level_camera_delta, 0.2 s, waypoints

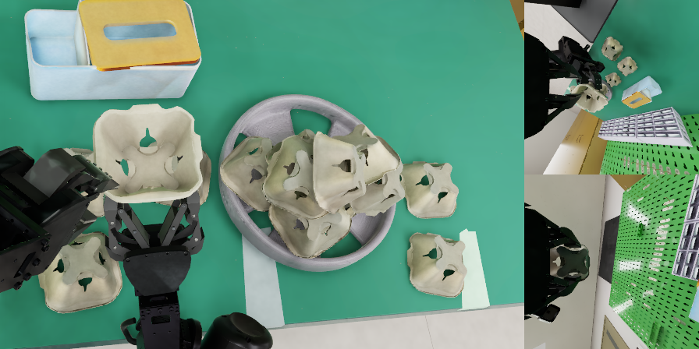R 95 625 303, -26 -70 67, -97 20 -16, 60. L 34 560 235, 50 71 49, 35 -68 64, 32. Camera 887, 30 85 43, 94 -33 0

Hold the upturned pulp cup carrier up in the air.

R500500500500500500487 L506510507500500500499
